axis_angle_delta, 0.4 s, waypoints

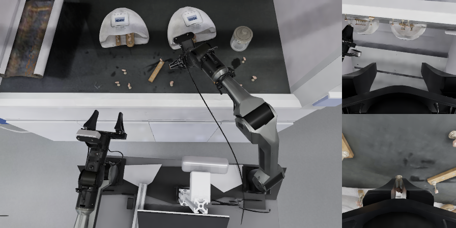R 449 12 60, 43 22 -88, -44 90 0, 9. L 188 280 104, 99 -9 -5, 9 99 -10, 86. Camera -44 40 852, 31 2 -95, 5 -100 0

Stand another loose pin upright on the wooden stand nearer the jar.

right position: 0.0 -10.1 -0.3; rotation: -0.22 0.17 0.96 3.7; gripper: 0.3
left position: 0.0 0.0 0.0
